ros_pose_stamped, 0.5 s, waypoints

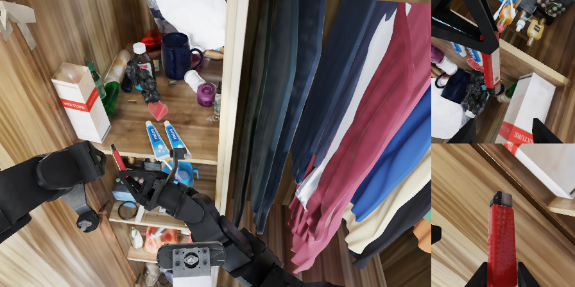R 323 140 443, 45 88 14, 64 -21 -74, 23. L 302 190 519, 73 -17 -66, -15 90 -41, 43. Camera -70 -10 983, 66 -6 -75, -6 -100 3
right_pose: {position: {x: 0.3232, y: 0.1402, z: 0.4431}, orientation: {x: -0.651, y: -0.086, z: -0.426, w: 0.623}}
right_gripper: {position: 0.0227}
left_pose: {position: {x: 0.3019, y: 0.1896, z: 0.5191}, orientation: {x: -0.153, y: 0.897, z: -0.162, w: 0.382}}
left_gripper: {position: 0.0433}

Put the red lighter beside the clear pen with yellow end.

right_pose: {position: {x: 0.3222, y: 0.1389, z: 0.4442}, orientation: {x: -0.648, y: -0.085, z: -0.426, w: 0.626}}
right_gripper: {position: 0.0000}
left_pose: {position: {x: 0.2972, y: 0.1942, z: 0.5157}, orientation: {x: -0.156, y: 0.900, z: -0.158, w: 0.375}}
left_gripper: {position: 0.0447}
